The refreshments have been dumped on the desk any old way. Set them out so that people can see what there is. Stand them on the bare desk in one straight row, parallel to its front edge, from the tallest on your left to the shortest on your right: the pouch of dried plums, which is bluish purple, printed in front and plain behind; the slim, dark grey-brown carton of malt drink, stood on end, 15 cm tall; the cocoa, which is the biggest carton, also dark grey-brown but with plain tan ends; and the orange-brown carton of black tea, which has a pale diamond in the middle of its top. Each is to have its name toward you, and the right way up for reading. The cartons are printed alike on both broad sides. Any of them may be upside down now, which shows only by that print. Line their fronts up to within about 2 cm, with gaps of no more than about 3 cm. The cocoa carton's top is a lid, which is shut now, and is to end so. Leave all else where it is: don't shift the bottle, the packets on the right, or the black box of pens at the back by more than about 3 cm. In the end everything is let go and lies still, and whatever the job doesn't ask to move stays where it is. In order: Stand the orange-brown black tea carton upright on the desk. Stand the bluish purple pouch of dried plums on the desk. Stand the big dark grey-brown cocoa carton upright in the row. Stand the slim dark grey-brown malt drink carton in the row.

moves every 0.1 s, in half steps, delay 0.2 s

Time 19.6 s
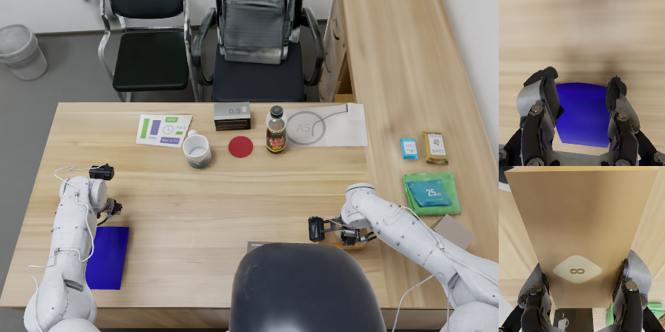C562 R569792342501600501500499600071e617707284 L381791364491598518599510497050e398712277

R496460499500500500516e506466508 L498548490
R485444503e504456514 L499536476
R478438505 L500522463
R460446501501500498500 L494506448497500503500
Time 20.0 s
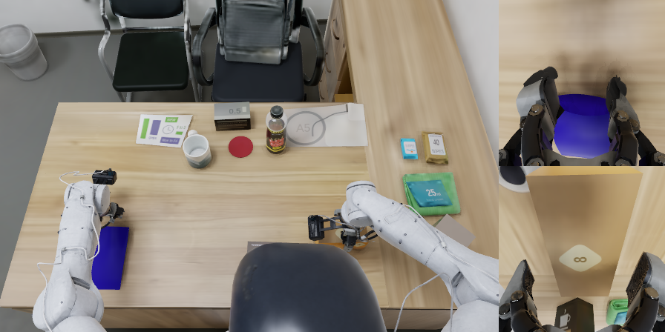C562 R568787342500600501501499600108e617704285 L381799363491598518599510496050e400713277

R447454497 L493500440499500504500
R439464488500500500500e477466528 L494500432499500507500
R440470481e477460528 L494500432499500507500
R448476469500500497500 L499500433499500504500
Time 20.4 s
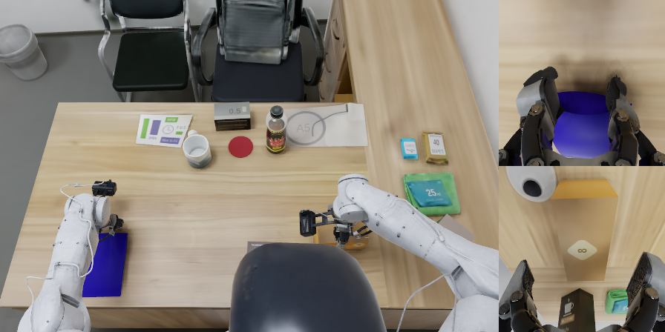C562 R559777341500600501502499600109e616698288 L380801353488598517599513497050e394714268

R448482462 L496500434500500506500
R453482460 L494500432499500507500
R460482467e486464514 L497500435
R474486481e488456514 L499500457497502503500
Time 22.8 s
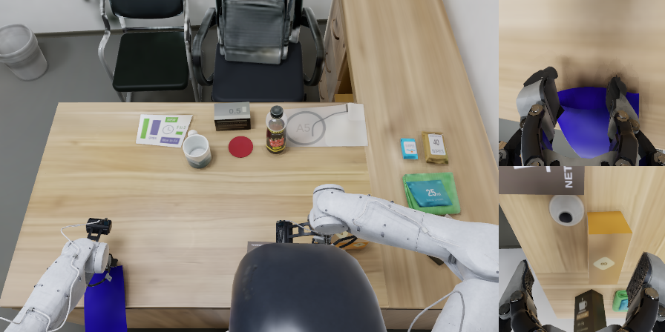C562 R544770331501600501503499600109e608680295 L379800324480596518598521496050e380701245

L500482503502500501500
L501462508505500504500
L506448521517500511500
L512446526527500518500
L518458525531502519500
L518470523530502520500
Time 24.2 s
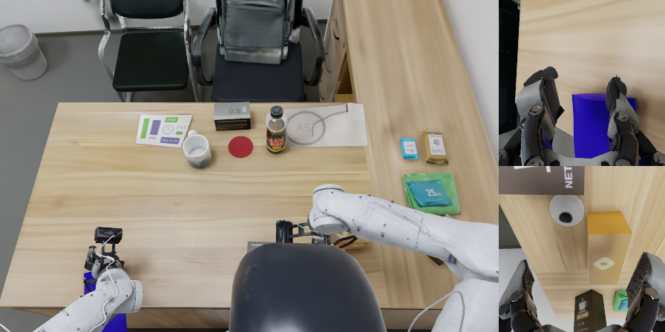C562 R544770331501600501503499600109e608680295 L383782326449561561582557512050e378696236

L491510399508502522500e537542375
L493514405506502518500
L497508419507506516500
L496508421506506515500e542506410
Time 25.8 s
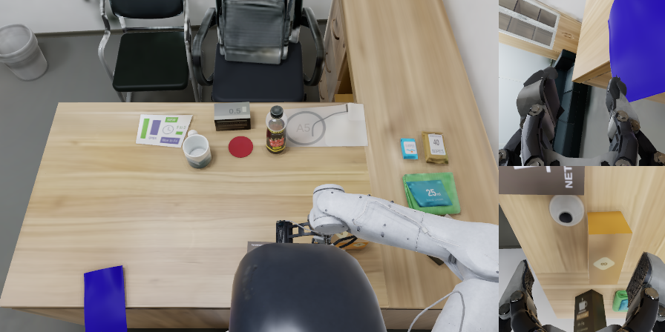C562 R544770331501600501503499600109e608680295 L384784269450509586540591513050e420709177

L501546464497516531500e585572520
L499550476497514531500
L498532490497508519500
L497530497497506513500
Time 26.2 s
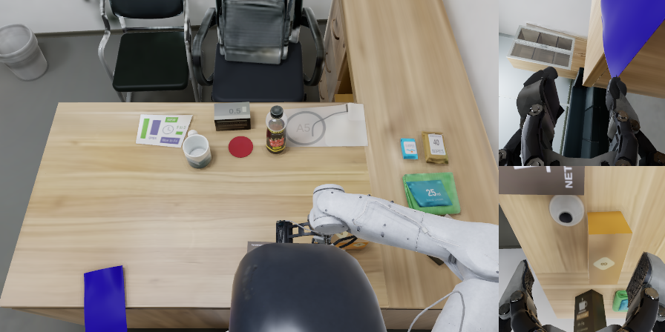C562 R544770331501600501503499600109e608680295 L386792260465498593517598508050e436721179

L506530502497512516500e533550541
L503532503497510516500e537554547
L497522500498504512500
L496516505498504509500
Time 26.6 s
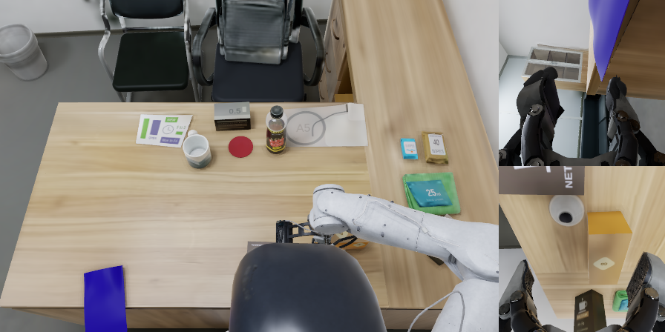C562 R544770331501600501503499600109e608680295 L387797260472497596508600505050e441729185

L504516508499506507500
L502514510499504507500e514528533
L501516508498504506500
L499514507499504504500
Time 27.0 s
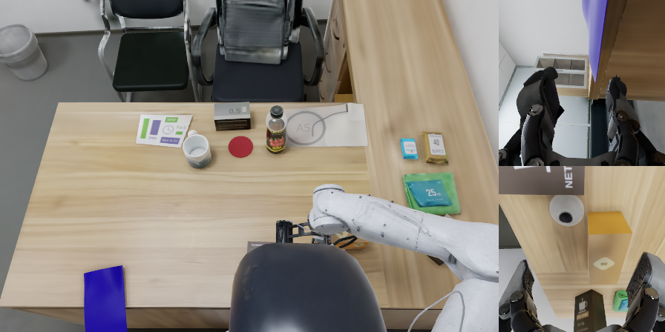C562 R544770331501600501503499600109e608680295 L387800261476496597501600504050e443735191

L501514508500504506500e507524532
L500508506e509516523
L499504502
L503502500
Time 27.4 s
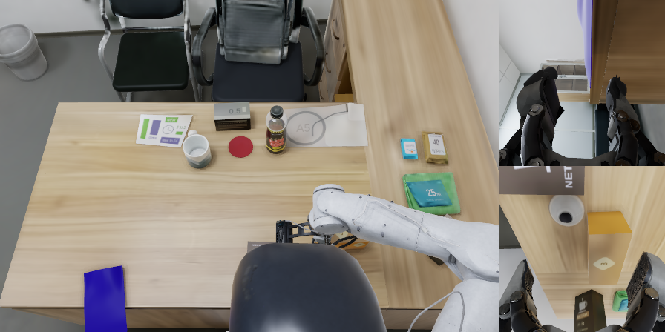C562 R544770331501600501503499600109e608680295 L386802263479496598497600504050e444739196

L503504500
L504504501
L504502501
hold
hold
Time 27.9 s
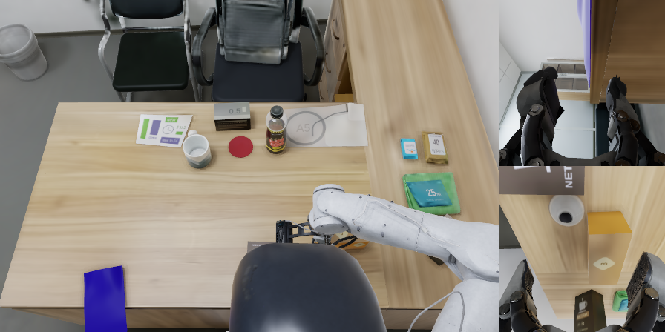C562 R544770331501600501503499600109e608680295 L387802263479496598497600504050e444740197

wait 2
L495506527501504498500
L489512556504506498500
L489506551504504498500
L492500553
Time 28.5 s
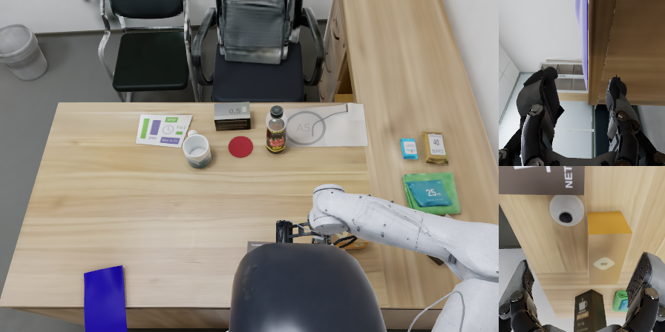C562 R544770331501600501503499600109e608680295 L386803266480496598498600504050e444740198

L490498562e510516529
L492492556e513518532
L487490547504498501476
L487494552502498501476
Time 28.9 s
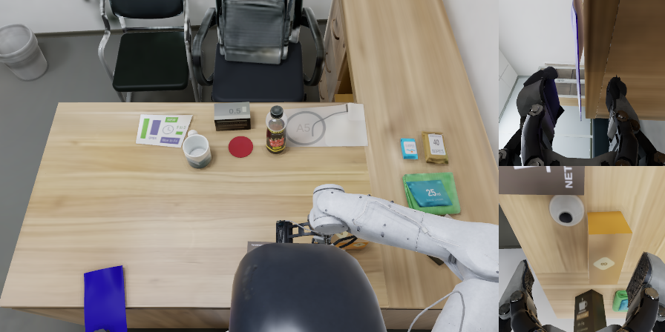C562 R544770331501600501503499600109e608680295 L385804277482496598499600504050e442743203

L493494539502500501460
L499494517502502501471
L500498503500502500485
L500500503500500500495
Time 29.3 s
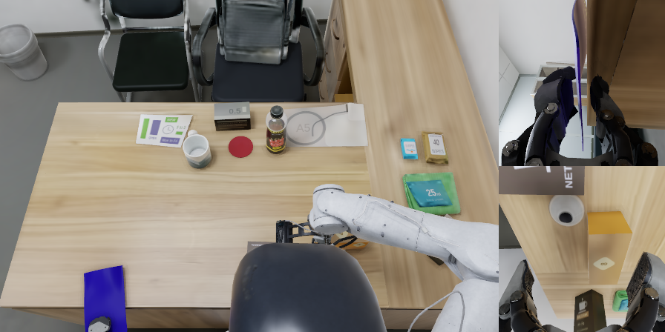C562 R544770331501600501503499600109e608680295 L383803284481494598498600505006e443745207

hold
hold
hold
hold
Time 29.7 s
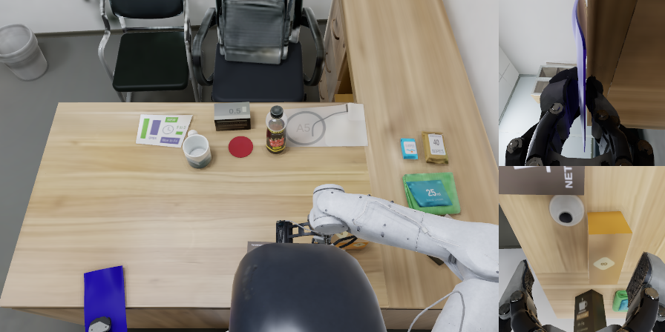C562 R544770331501600501503499600109e608680295 L383803284481494598498600505003e443745207

L499478504497502497498
L499458507495502496498
L497438513490504494498e545480459
L496432520483504489498e539474454
L488422524481504489498
L492428528476510485498
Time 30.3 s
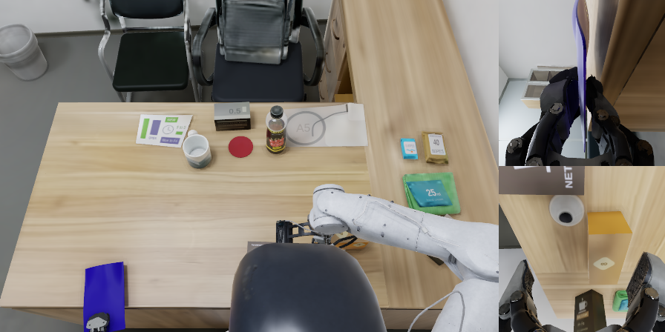C562 R544770331501600501503499600109e608680295 L383796287483503599505600498003e448742201

L497454519486506491498
L499476507
Le494496492
Le492496494
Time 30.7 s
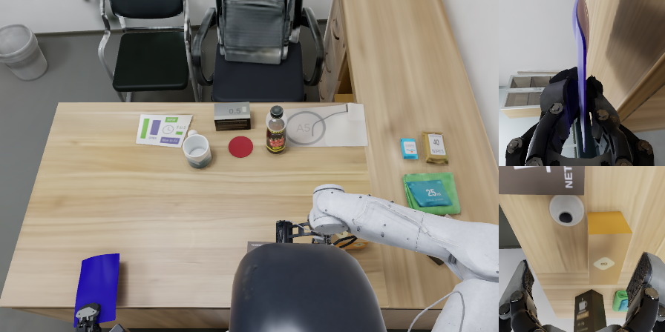C562 R544770331501600501503499600109e608680295 L381785292487516598512598486003e450738194

hold
L497496500
L497496500
L497496500
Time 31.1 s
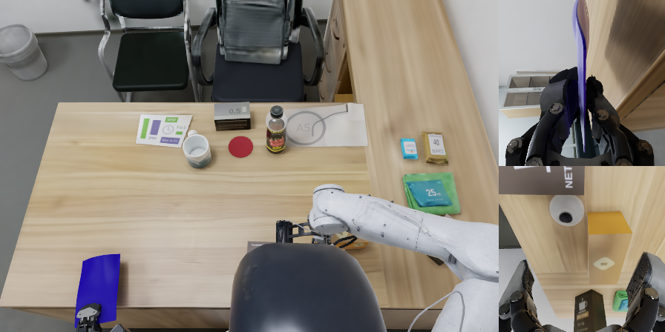C562 R544770331501600501503499600109e608680295 L382786291487516598513598485003e450737193

hold
hold
hold
hold
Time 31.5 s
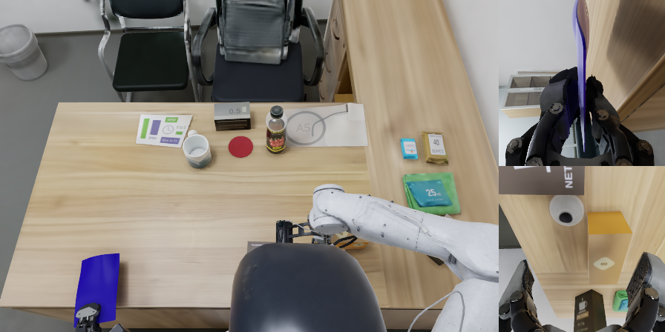C562 R544770331501600501503499600109e608680295 L381785291487516598512598486003e449737193

hold
L508488512492502494498
L516474524486502486498
L529456534483504480498
L533452538480506478498
L536448541478508479498e474482478
L536448544480508480498e463486485
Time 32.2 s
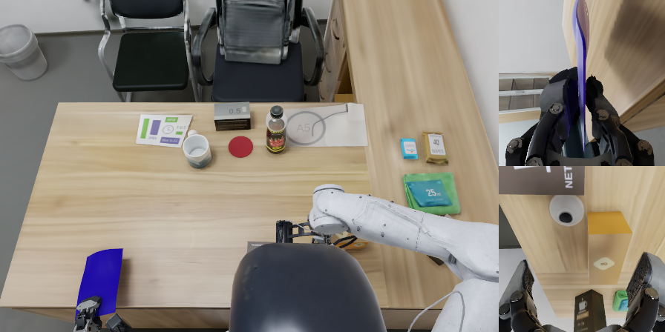C562 R544770331501600501503499600109e608680295 L384780296491528595524594475003e449735190

L544456544480512483498
L547462547480514486498
L550468550483514489498
L551470551485514493498
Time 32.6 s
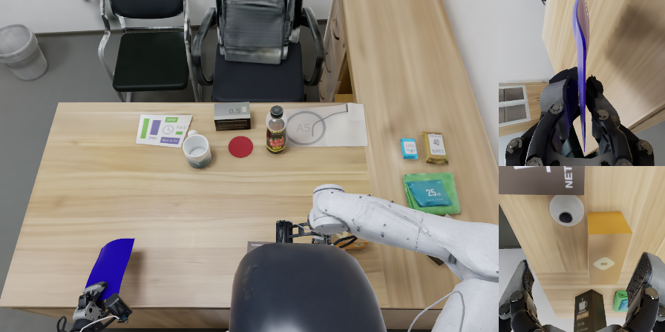C562 R544770331501600501503499600109e608680295 L393771305503546589536583456003e442733189

L554476551484514494498
L556478552485516496498
L557482550487516497498e446510533
L557484550488514498498e444508536
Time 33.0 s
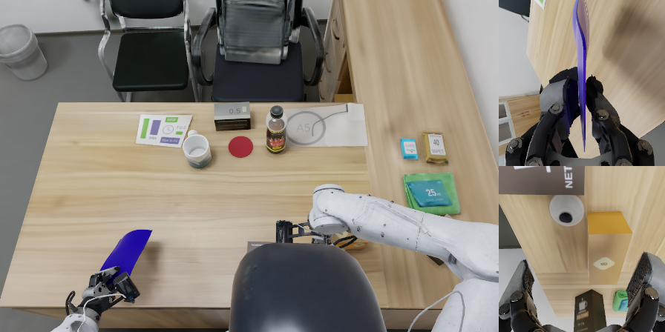C562 R544770331501600501503499600109e608680295 L403767315514556582535574443003e434736194

L559490547487516500498
L559490547489516501498
L558494546489516504498
L559498545488518505498e395466550
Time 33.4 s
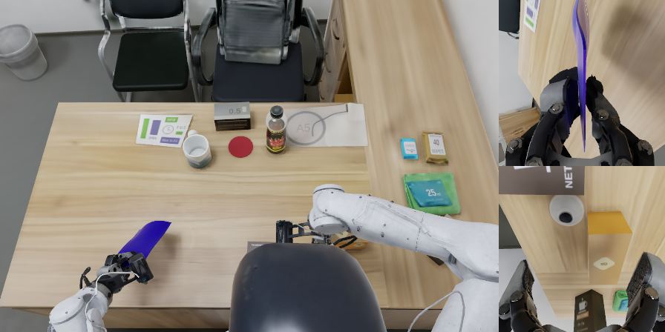C562 R544770331501600501503499600109e608680295 L413765323521562575531569435003e423737201

L558500543485516506498e403466565
L555502544485516508498
L558502543485516508498
L559498545485516508498e437470596
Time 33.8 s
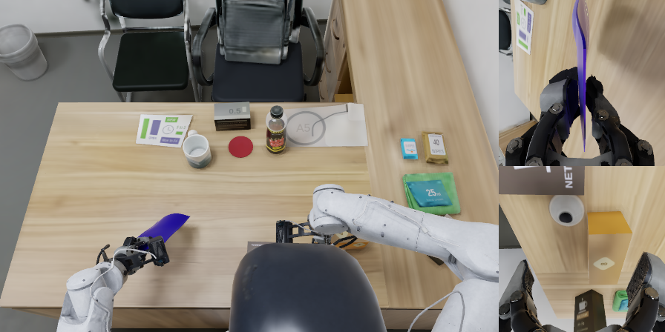C562 R544770331501600501503499600109e608680295 L424764332526570567522563425003e404731212

L556498542484516510498e443464609
L553498542481514513498
L555498544477512515498
L559494545474514515498e485458642
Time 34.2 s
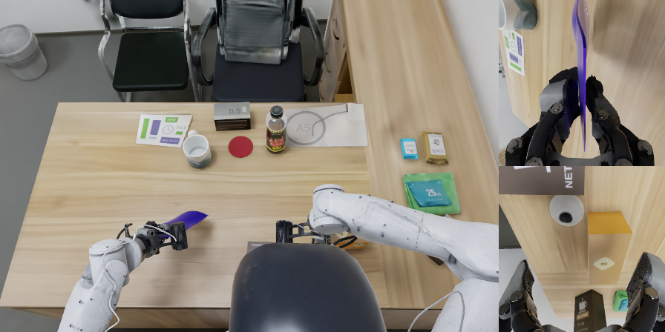C562 R544770331501600501503499600109e608680295 L436765339528579554511553416003e393726232

L552492538472512518498e499452641
L541492532470508520498
L536494522469506518498
L534494513469504518498e529452605
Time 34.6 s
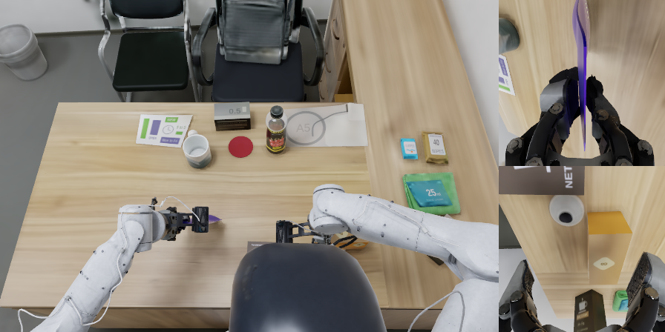C562 R544770331501600501503499600109e608680295 L447766345523592533500534406003e392719257

L522496505469500518498e521428596
L513496500469500518498
L507500498468498520498
L507502498470498520498e537406578
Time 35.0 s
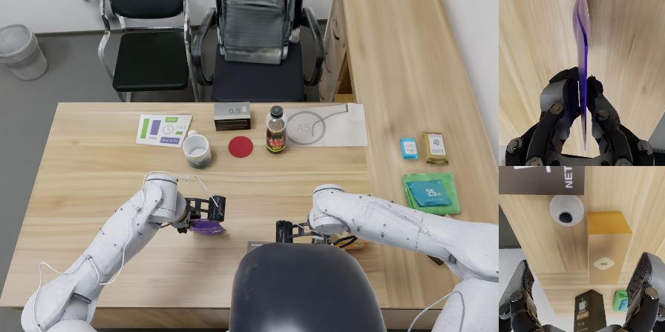C562 R544770331501600501503499600109e608680295 L454766344511599505496506400003e398707279

L502500504483498514498
L496502507492498509498
L500508503492498506498
L506512500491500505498e522472524
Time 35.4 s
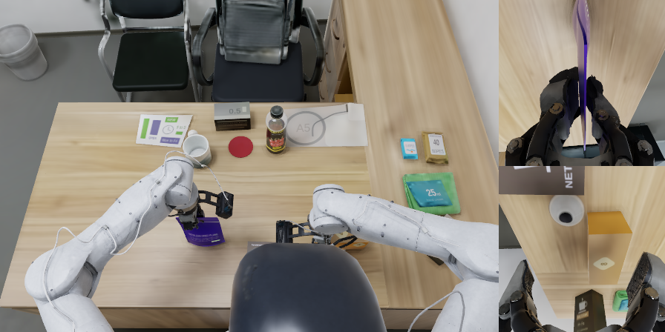C562 R544770331501600501503499600109e608680295 L455767343503600491497491400003e403695290

L504510501493500505498e519470521
L497506503495500503498
L500506503495500503498
L502506501
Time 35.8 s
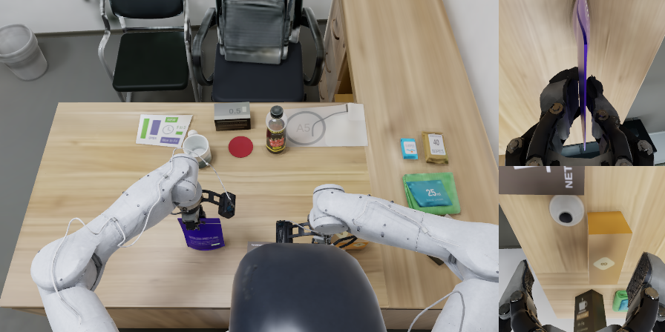C562 R544770331501600501503499600109e608680295 L455769342500599484499484401003e406691294

L502504501e506486508
Le503486505
hold
hold
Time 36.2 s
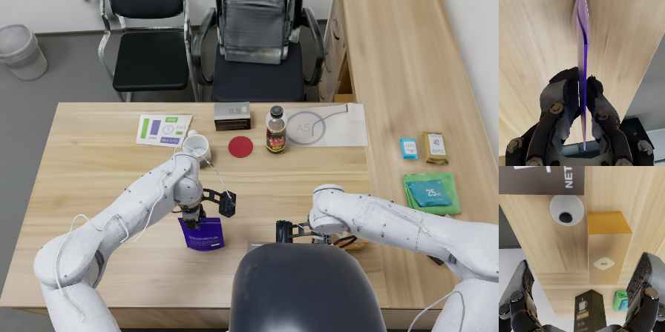C562 R544770331501600501503499600109e608680295 L456769343500599483499483401003e407690295

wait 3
L500504500499500502540
L500504500499500502540
L500502500500500500536
L500500500500500500516
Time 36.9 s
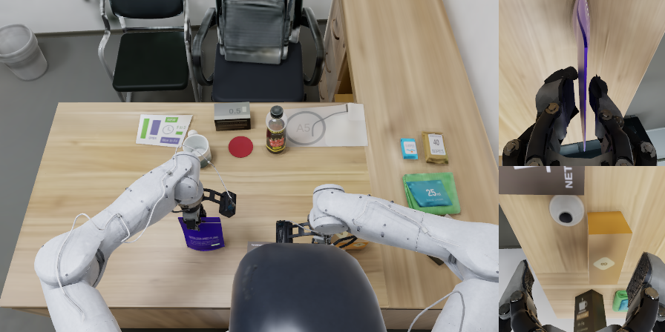C562 R544770331501600501503499600109e608680295 L456769343499598482499482402022e408689295

L498498499500500500505
L497498500
L499498502
hold
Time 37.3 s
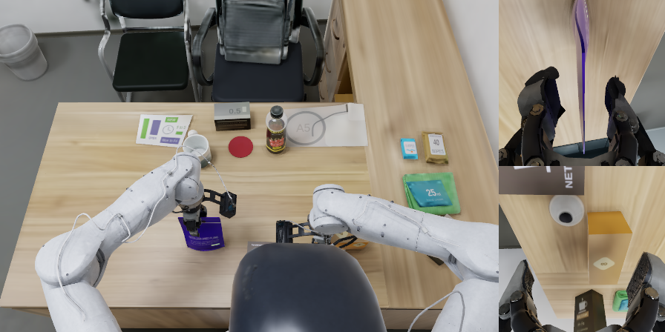C562 R544770331501600501503499600109e607680296 L456770343499598482499482402048e408688295

R484500497499502502500 L500482503
R467498493 L499462507
R450496484500502500506 L500444513503502500500
R443496478500500500506 L500436513e499440504
R442496470499498502507 L501430514508502499500e496432499
R445496466e462484517 L496428517512502502500
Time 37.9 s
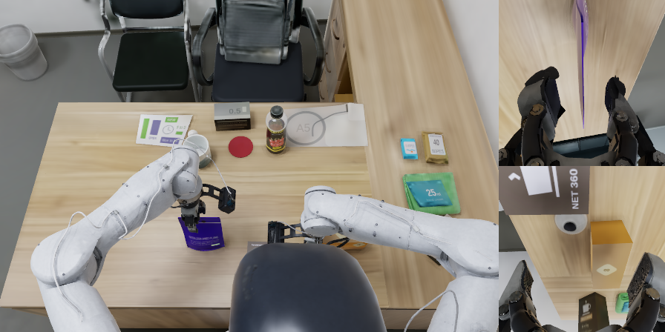C562 R537770329501600500505500600112e604680298 L456762344500598482499482402048e407685295

R448496469500500500505e459480518 L496442507520504498500
R455494475 L495460503525506498500
R466494482 L498472496521506497500e468466470
R475504487 L501474490521508497500e469460469
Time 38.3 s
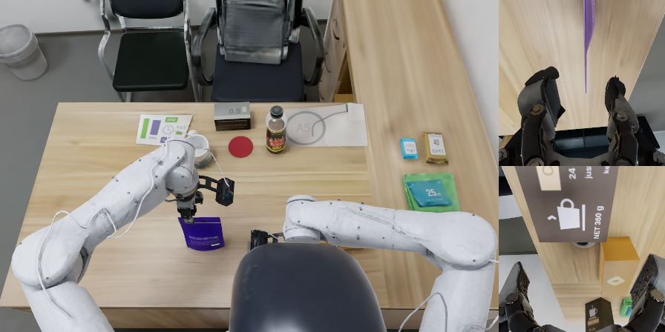C562 R526769323500600500505500600119e597678301 L455750346499600493497493400048e404675293

R481514492 L492476488521510500500
R485518493e478494508 L495482488518510497500
R490514494e479490506 L499486489514508496500
R497506500 L501486490511508496500e484482479
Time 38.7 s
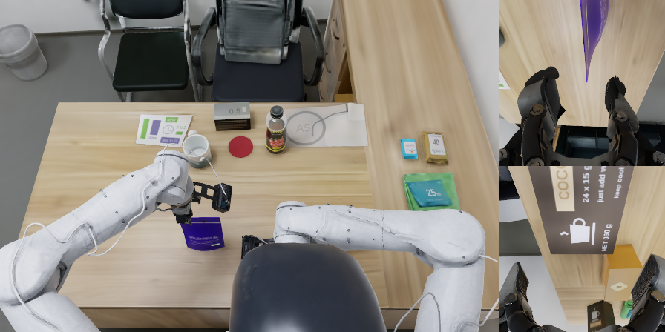C562 R521770320500600500504500600120e592678303 L454745345501600508491508401048e398670287

L501486493510508498500e487478481
L495486493510508501500
L498486493511508499500
L501490493508506499500
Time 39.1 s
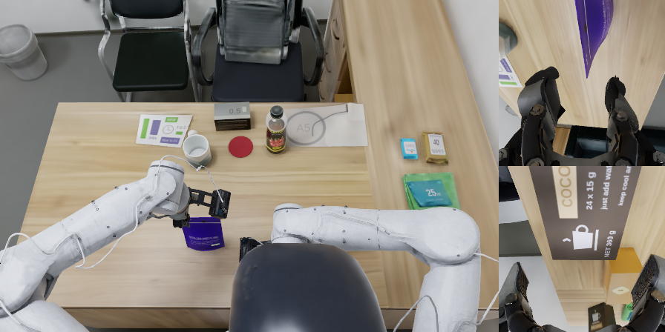C562 R520771320500600500504500600120e590677303 L454743343503599515486516402048e394668282

Re494488500 L503494497
Re494488500 L503496500
hold
hold
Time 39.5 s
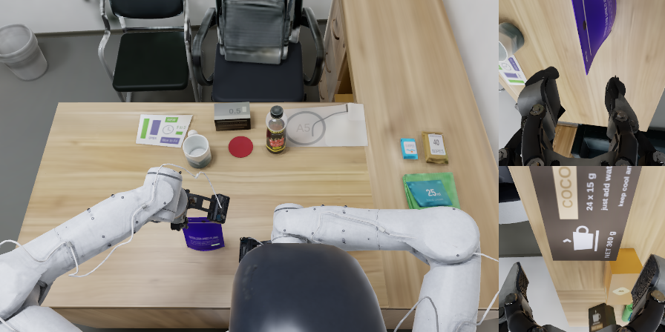C562 R520771320500600500504500600120e590676303 L453741342504598519482520404048e392668280

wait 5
R499526502498502499500
R497546503
R500552500
R501542498
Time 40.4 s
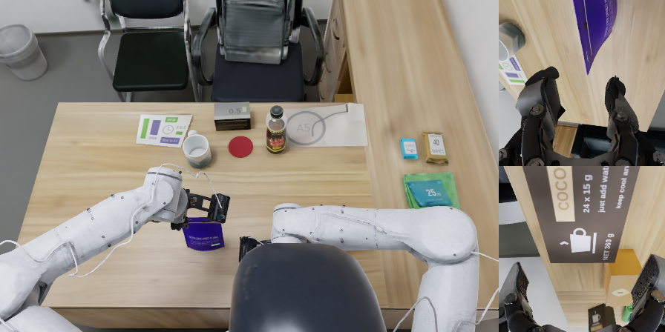C562 R520776321500600500505500600120e588677304 L454741342504598520482520404048e392668280

R501534498
R500528497
R500522497
R501518498
